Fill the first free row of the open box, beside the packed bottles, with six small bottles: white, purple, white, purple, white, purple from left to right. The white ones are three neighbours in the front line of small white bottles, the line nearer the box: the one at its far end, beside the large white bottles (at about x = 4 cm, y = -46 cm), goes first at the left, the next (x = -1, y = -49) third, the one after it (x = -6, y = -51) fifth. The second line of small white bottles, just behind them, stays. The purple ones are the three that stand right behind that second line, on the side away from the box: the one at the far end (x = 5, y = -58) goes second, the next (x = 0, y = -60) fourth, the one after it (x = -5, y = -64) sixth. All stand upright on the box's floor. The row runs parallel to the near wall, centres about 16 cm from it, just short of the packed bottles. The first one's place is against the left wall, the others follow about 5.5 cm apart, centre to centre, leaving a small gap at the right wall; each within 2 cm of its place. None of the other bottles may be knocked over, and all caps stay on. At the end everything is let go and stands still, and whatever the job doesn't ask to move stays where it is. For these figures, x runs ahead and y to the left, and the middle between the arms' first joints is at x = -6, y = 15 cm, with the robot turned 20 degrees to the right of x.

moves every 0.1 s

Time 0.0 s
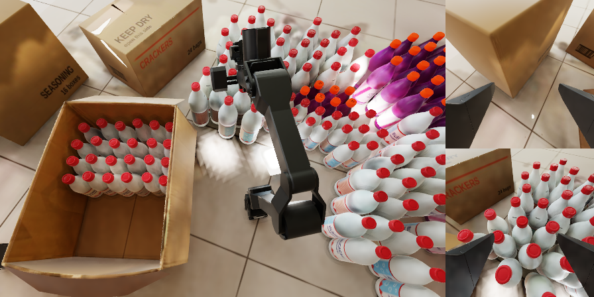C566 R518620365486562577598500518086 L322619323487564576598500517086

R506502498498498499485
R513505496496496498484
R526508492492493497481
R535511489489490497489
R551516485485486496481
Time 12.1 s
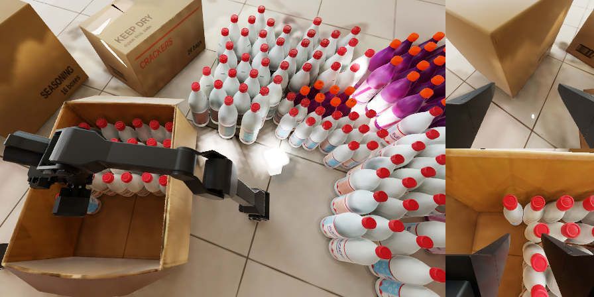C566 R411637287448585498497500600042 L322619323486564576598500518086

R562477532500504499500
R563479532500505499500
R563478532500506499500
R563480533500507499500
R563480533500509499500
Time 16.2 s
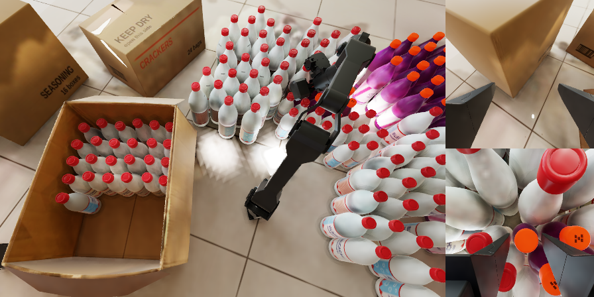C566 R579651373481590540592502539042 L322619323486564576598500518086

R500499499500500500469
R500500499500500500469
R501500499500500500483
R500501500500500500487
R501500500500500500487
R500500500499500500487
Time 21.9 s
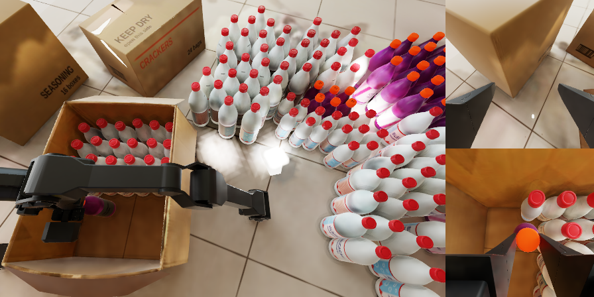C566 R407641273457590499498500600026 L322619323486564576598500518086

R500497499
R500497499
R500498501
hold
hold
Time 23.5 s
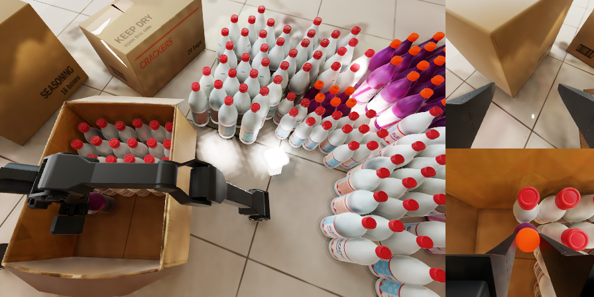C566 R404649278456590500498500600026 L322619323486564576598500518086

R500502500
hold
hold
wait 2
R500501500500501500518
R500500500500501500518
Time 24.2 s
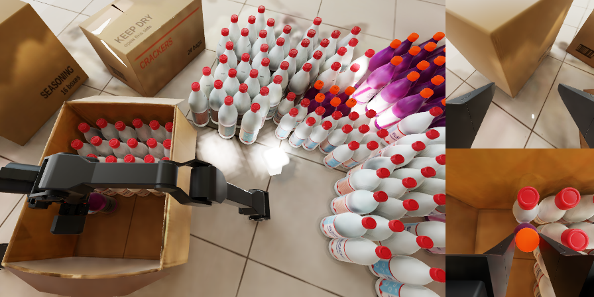C566 R404649278456590500498499600037 L322619323486564576598500518086

R500500499500500500514
hold
hold
hold
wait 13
R501494501500499501500
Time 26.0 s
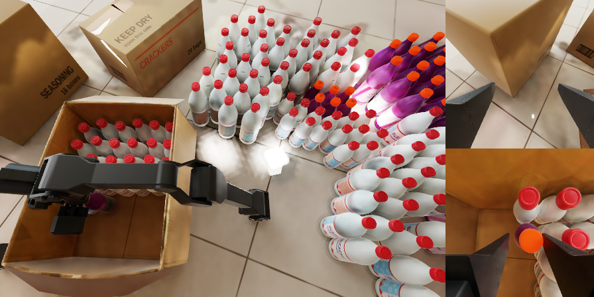C566 R404649277456590500498499600043 L322619323486564576598500518086

R503488503
R514481508500498501500
R525477515
R540475523500500501500
R550474529500503501500
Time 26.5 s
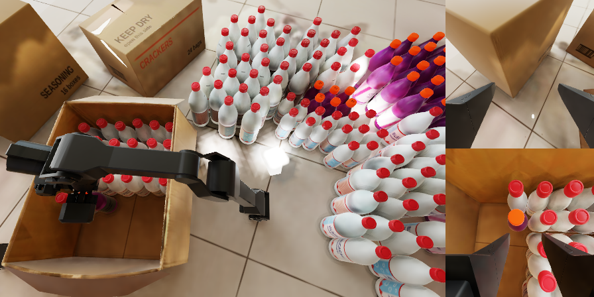C566 R416638285454589499497500600043 L322619323486564576598500518086

R557475534500505501500
R559475535500506501500
R560476535500507501500
R560477535500509501500
R561478535500511501500
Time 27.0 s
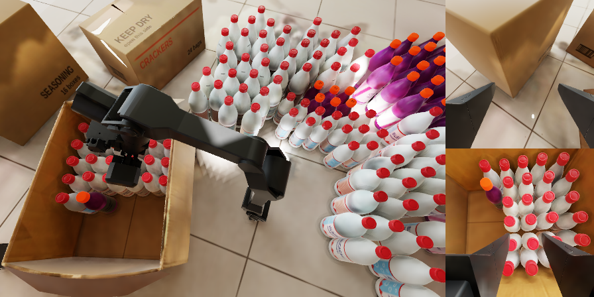C566 R445625303452587505511500599043 L322619323486564576598500518086

R561480536500513500500
R561485536500515500500
R563489537500517501500
R563496536500519501500
R563502536500521501500
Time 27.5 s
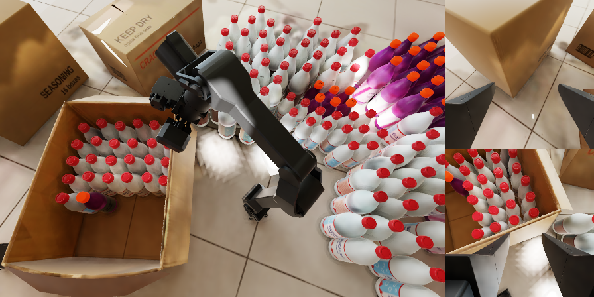C566 R477618322454587519539501592043 L322619323486564576598500518086

R564506536501523501500
R565508536501524501500
R566509532501525501500
R567510529500526501500
R569511523501526501500
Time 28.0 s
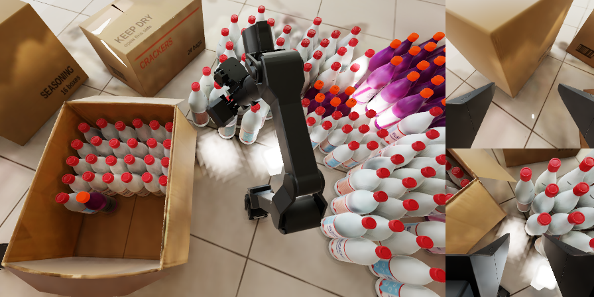C566 R512622339465585539575501566043 L322619323486564576598500518086

R570512518501525501500
R571514513501525501500
R572515510501525501500
R570521508501523501500
R569524508501522500500
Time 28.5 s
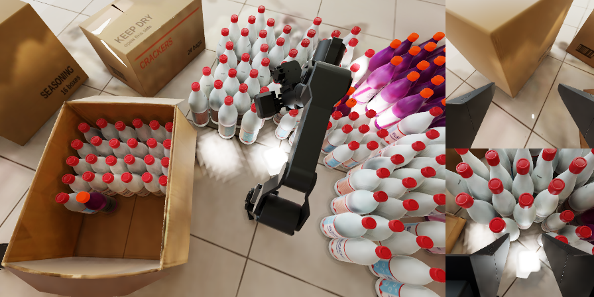C566 R548630345483584552596501529043 L322619323486564576598500518086

R557524507501517500500
R547521506501513500500
R531515504501508500500
R520510503500505500500
R508505501
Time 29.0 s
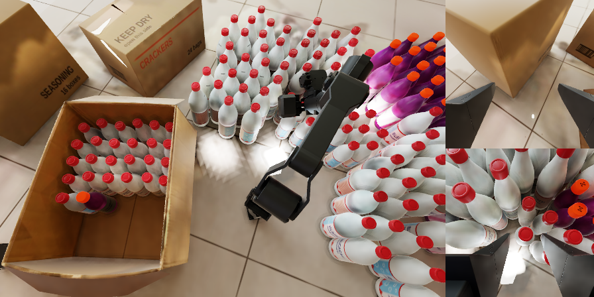C566 R566638347492583555599501512043 L322619323486564576598500518086

R503502500
hold
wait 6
R500504501
R499507502
R498518504
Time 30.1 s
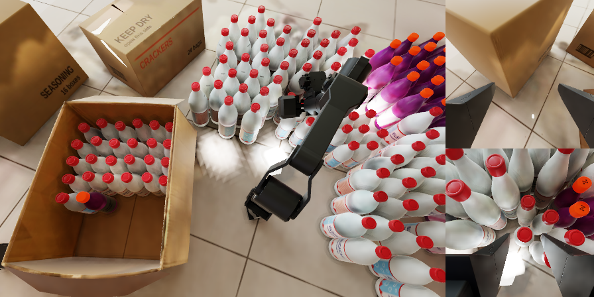C566 R566641347492583555599501512043 L322619323486564576598500518086

R499524506
R499523506
R500518504
R500514503
R500511503
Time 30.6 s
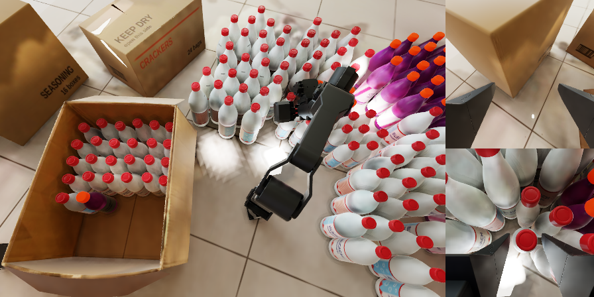C566 R566650350492583555599501512043 L322619323486564576598500518086

R500506501
R500502500
R500501499500500501469
R500500500500500500469
R500500500500500500483
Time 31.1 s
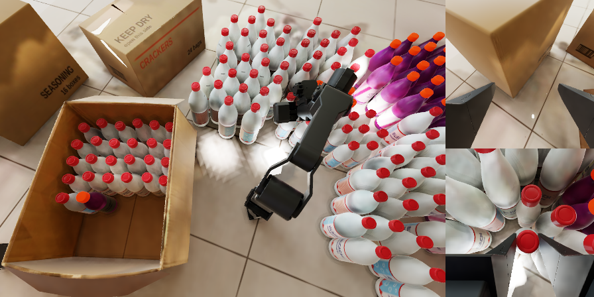C566 R566651350492583555599502513025 L322619323486564576598500518086

R500500500500500500487
R500500500500500500487
R501500500500500500487
hold
R499494500500501500490
R500487500
R500475500501503500490
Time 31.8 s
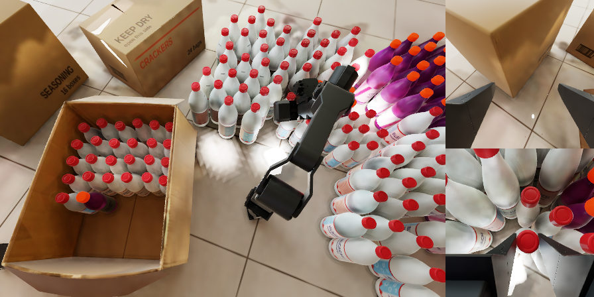C566 R566648350493583555599502511025 L322619323486564576598500518086

R500466500501505500490
R498461499501506500490
R498458500501506500490
R494446499502507500490
R490435498503508500490
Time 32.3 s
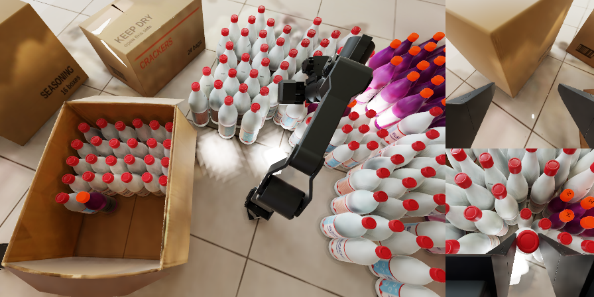C566 R565626349499583556600501500025 L322619323486564576598500518086

R485428498506509499490
R481429499508509499490
R473434500510506499490
R467440500511503499490
R454458503510496500490
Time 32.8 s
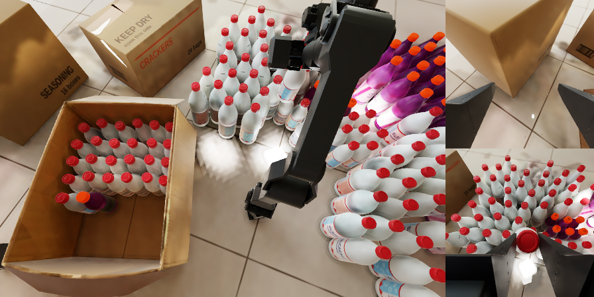C566 R552593350506573568600500491025 L322619323486564576598500518086

R444472505509489500490
R433483501506482500490
R427487498504478500490
R426489490504476501490
R427491485503475501490
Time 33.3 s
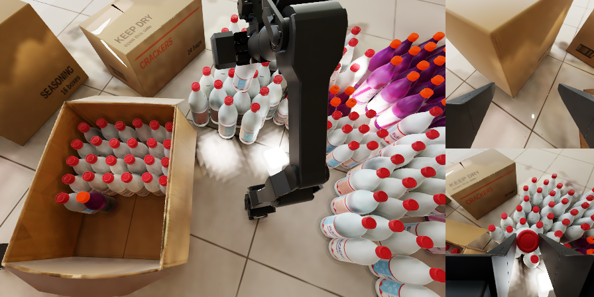C566 R516586349482568571597500525025 L322619323486564576598500518086

R429490477504473501490
R431488471504473502490
R434488464504472502490
R437488460503472502490
R439493454502471501490
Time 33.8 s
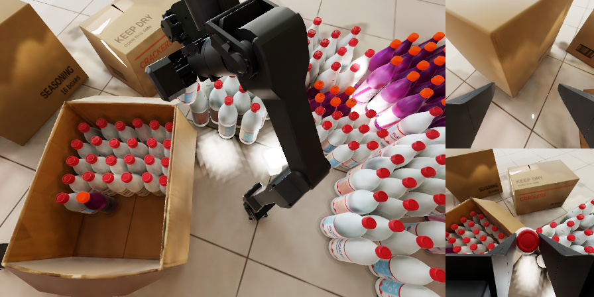C566 R481581332448563557574500567025 L322619323486564576598500518086

R442497451501471501490
R446507448499472498490
R449514446497473496490
R454520443496474494490
R457524442496475492490
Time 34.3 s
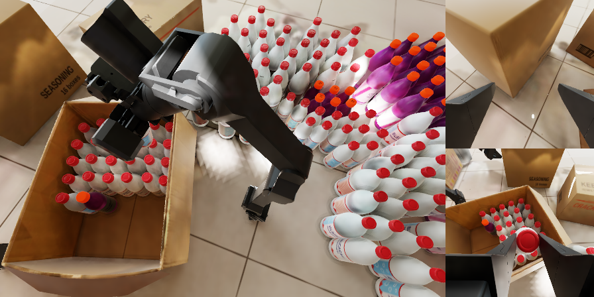C566 R457586308433568529539499592025 L322619323486564576598500518086

R461527442498477492490
R462530443498478493490
R463537449499481494490
R464542453499484494490
R465552467500489495490
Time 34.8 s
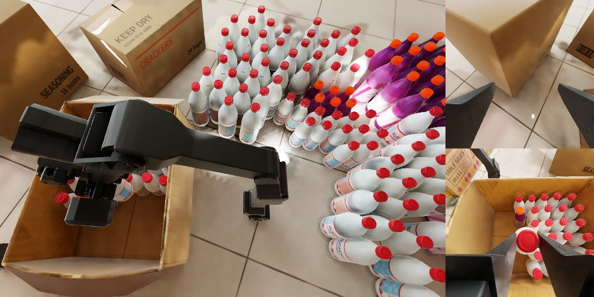C566 R436607278437578501502500600025 L322619323486564576598500518086

R465559478500493496490
R469560491500498496490
R472556496500499497490
R478545499
R483536500500500499490
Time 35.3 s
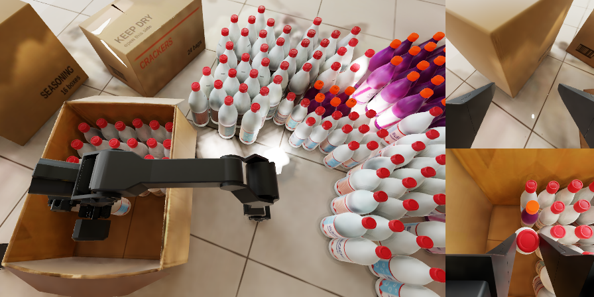C566 R422635274442582499498500600025 L322619323486564576598500518086

R488524500
R492517499500500499490
R496507499
R498501501
hold
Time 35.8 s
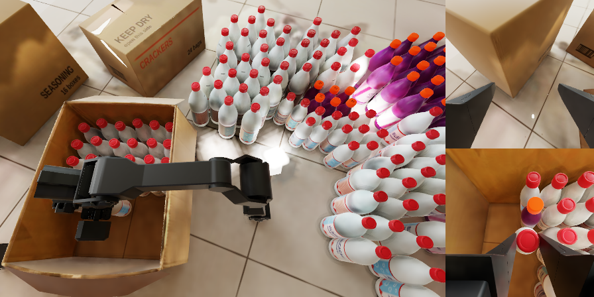C566 R420641274444583499498499600025 L322619323486564576598500518086

hold
hold
R499497499
hold
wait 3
R500504500
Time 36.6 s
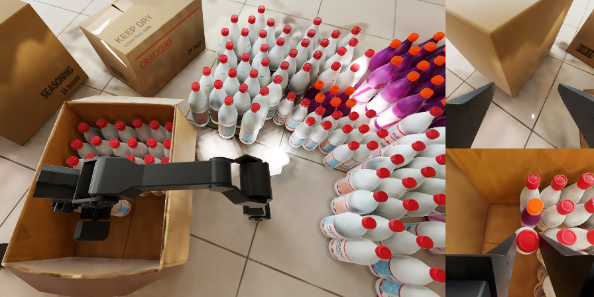C566 R420641274443582499498499600025 L322619323486564576598500518086

R500508500
R498513502
R495516505
R494514507
R494511506
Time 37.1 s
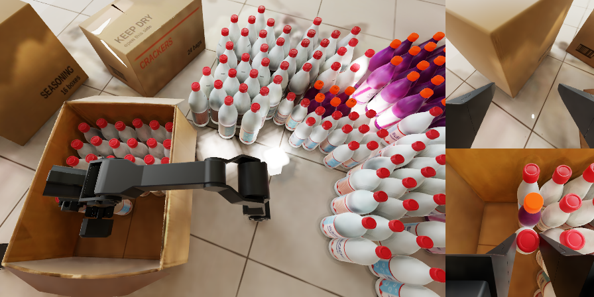C566 R418647276443582500498499600025 L322619323486564576598500518086

R496508504
R497506503
R499504501
hold
hold
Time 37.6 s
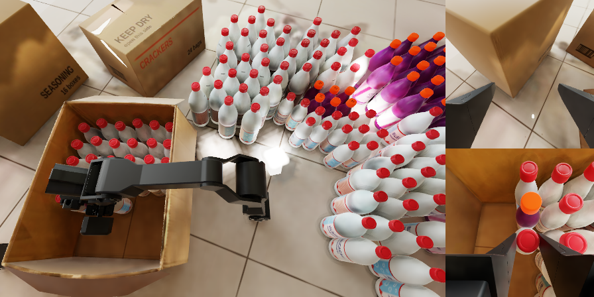C566 R417649277443582500499499600025 L322619323486564576598500518086

hold
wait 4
R500501500500501500519
R500500500500500500519
R500500500500500500514
hold
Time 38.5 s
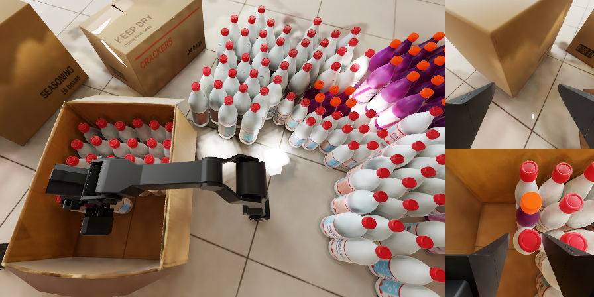C566 R417649277443582500498499600043 L322619323486564576598500518086

hold
hold
hold
R503495503500501500500
R507491505
R517481511500504500500
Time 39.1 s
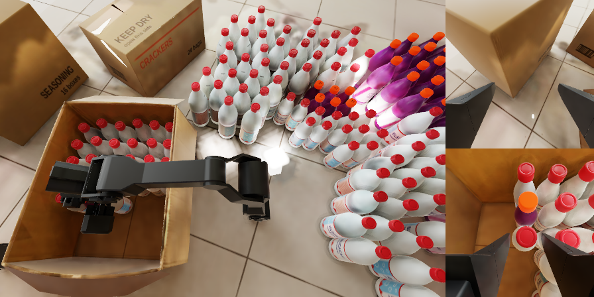C566 R419647278443582500500499600042 L322619323486564576598500518086

R524475516500506500500
R537469526500510499500
R545467533500512499500
R552466536500514500500
R553467538500516500500
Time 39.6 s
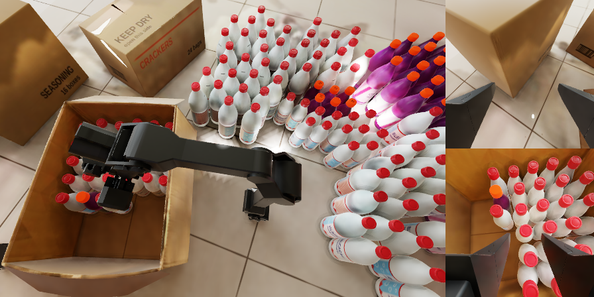C566 R440630293444582511519499598042 L322619323486564576598500518086

R555469540500519499500
R555471540500520499500
R558478540499523500500
R559484540499525500500
R560493541499528499500
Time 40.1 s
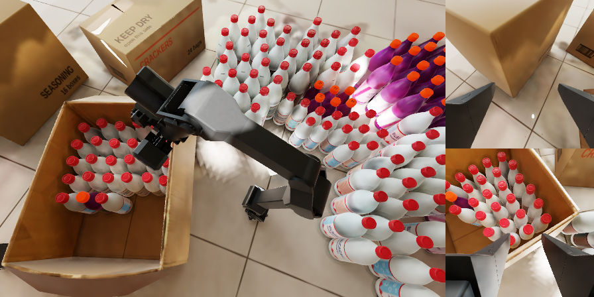C566 R469618314453583531555500583042 L322619323486564576598500518086

R562499541500529499500
R563506540500531499500
R563508539499532500500
R564509536499533500500
R565510534499534500500
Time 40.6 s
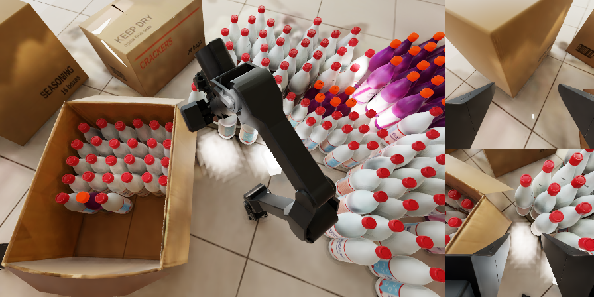C566 R502621334478584550591499542042 L322619323486564576598500518086

R567511529499533500500
R569511527499533500500
R570511524499533500500
R569512522500531500500
R570514521499530500500
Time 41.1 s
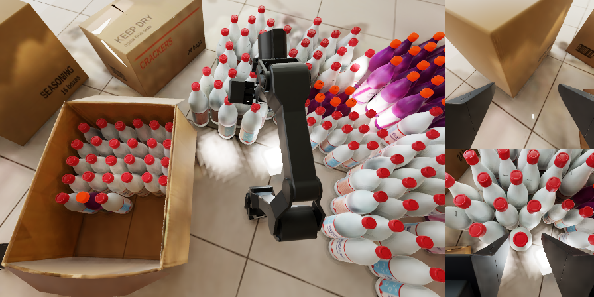C566 R537626346508584553599499486042 L322619323486564576598500518086

R569514520499528500500
R570514520499526500500
R569514521500524500500
R568515521500521500500
R568515520500520500500
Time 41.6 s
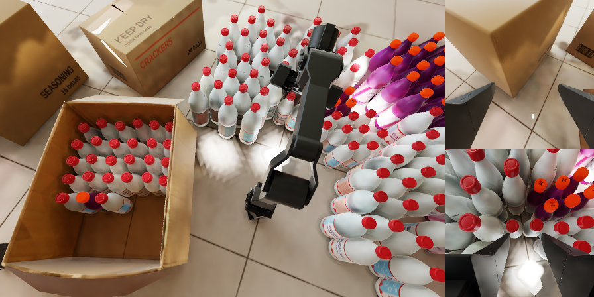C566 R572634356529585544584499446042 L322619323486564576598500518086

R559513516499516500500
R548510514499512501500
R532506509500508501500
R521505506500505500500
R509503503
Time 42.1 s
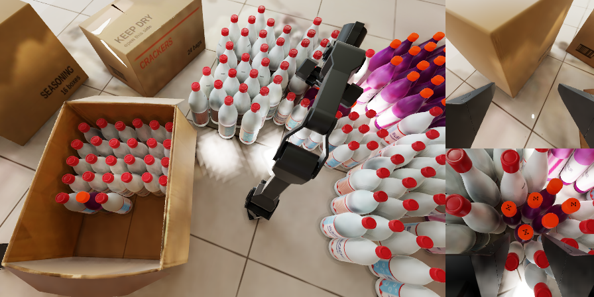C566 R591639361536585538574499433042 L322619323486564576598500518086

R502500501
hold
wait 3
R501504500
R502508501500502500500
R503517502500503500500
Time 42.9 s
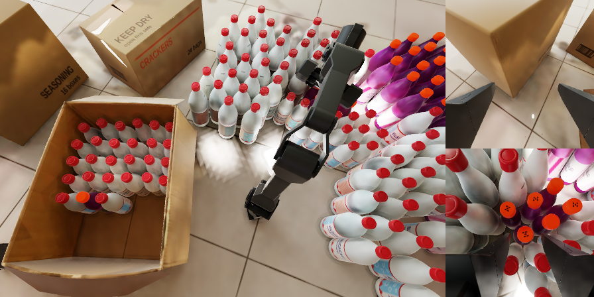C566 R591641361536585537573498432042 L322619323486564576598500518086

R504523503500503500500
R504524503
R503519502499502501500
R502512502
R502510502
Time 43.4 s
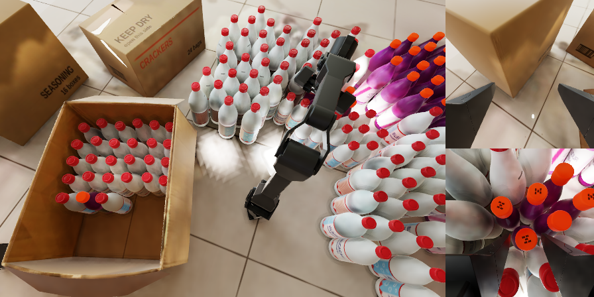C566 R593649362537586536571499430042 L322619323486564576598500518086

R501506501
R500503500
R499501500500500500469
R500501500500500500469
R501500499500500500483
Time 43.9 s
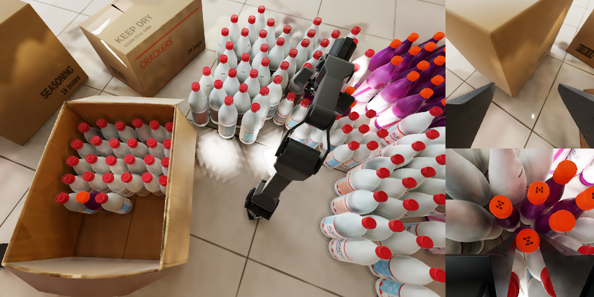C566 R593651362537586536571499430026 L322619323486564576598500518086

R499501500500500500486
R500501500500500500486
R500501500500500500487
R500494499
R499488499501500499490
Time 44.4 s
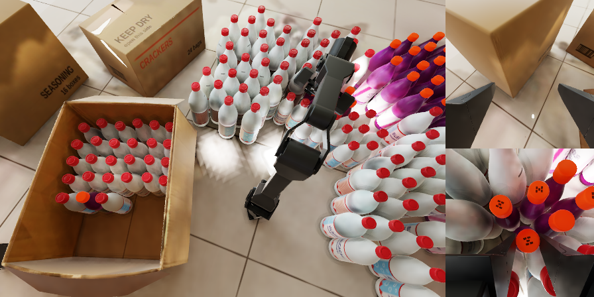C566 R593650362537586536571498430026 L322619323486564576598500518086

R498475499
R498466499502499498490
R497457498503498497490
R496455498504498497490
R495443496504498496490
